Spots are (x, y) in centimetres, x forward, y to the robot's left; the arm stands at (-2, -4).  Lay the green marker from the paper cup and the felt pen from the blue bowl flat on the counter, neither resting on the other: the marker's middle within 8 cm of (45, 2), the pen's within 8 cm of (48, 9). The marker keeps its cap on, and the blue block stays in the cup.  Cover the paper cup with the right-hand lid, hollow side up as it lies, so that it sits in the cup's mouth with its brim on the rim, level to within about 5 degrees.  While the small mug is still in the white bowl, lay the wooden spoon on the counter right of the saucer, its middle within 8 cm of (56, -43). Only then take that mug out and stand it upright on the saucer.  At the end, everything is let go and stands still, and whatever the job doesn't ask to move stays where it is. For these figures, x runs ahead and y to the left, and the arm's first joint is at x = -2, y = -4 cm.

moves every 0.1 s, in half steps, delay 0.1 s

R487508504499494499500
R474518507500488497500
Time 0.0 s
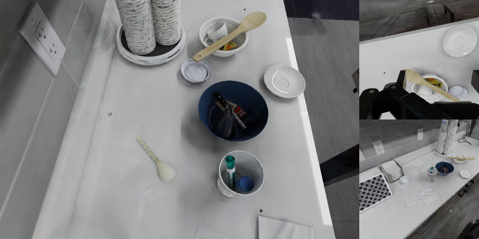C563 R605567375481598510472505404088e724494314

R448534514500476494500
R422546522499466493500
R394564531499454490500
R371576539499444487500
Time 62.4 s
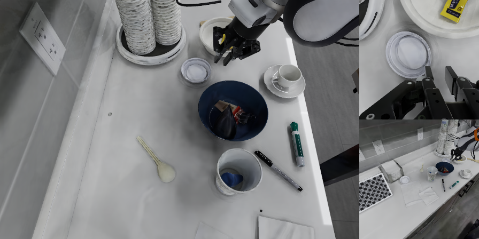C563 R530625361468595501594532493024e643505321

R464562514
R467548514
R474530513
R478516512
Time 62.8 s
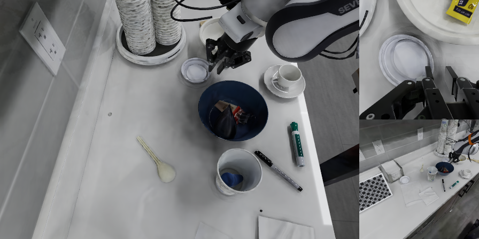C563 R526635361468595502595532493024e636510321

R482508510
R485504508
R488504508
R490506507
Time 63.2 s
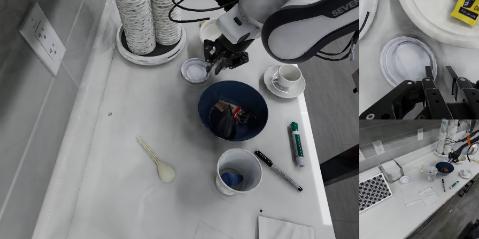C563 R525635361468595502594532493024e635511321

R493506507501500504476
R494506505501500501476
R497504503501500501479
R497502500500500500489
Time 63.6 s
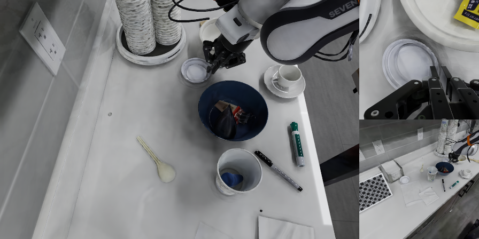C563 R525636362466594503594534493007e635511322

hold
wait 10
R503480500
R503462500
R506426486
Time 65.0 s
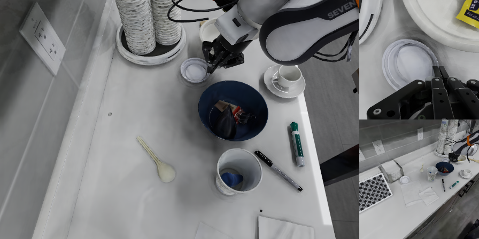C563 R524635362466594503594534493004e635511322

R511394471
R522362437
R532346410
R545346386
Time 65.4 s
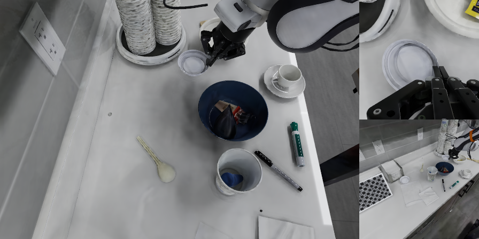C563 R521619358465594503594535494004e642506320

R557354376
R566378365
R571400355
R573432345
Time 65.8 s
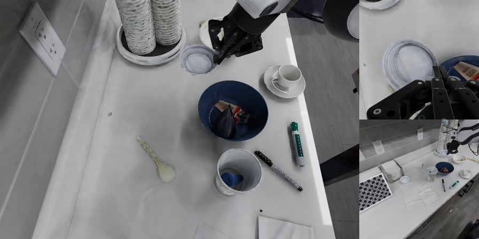C563 R524601341465594503594535495004e653497316

R574458337
R572480332
R568494331
R567498332
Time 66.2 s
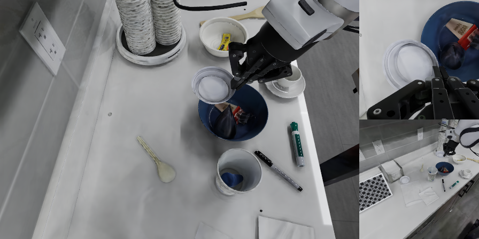C563 R530594315466594502594534494004e663493314

R564498335
R559498353
R553496371
R546496407
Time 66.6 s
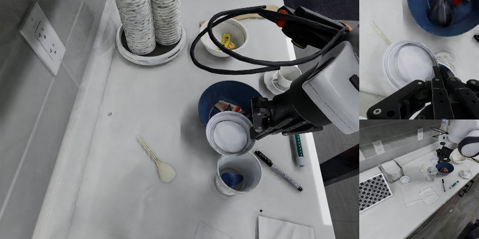C563 R537594287466594502594534494004e667492311

R537494437
R530494470
R525494491
R520492501
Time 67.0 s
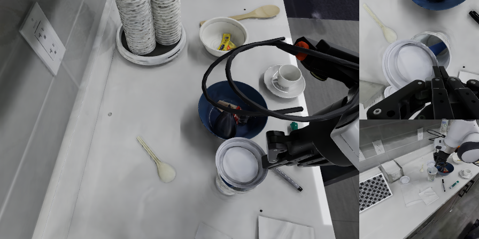C563 R539594278466594501594534494004e667492309

R520492504
R520492504
R520492504
R520494501
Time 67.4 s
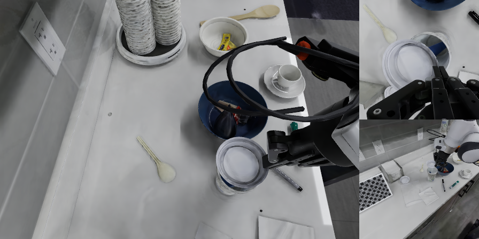C563 R539594279466594502594534493004e668492309

R516496499
R511500501
R504502502
hold
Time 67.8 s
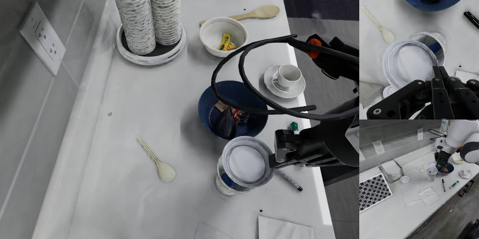C563 R542593279466594502594534493004e669491310

R496502501
R494500500
R496500498
R496500498
R496500498
R496500498
R496500498
R496500498
R494516500
R494534500
R494554500
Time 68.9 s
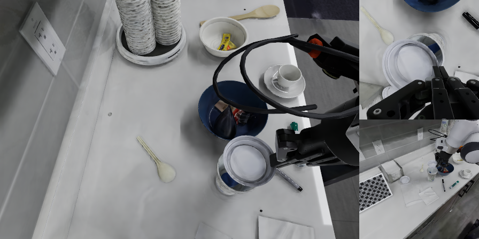C563 R542594279467594503594533493004e669491310

R493570498501500499496
R493568498
R493558498
R492544500
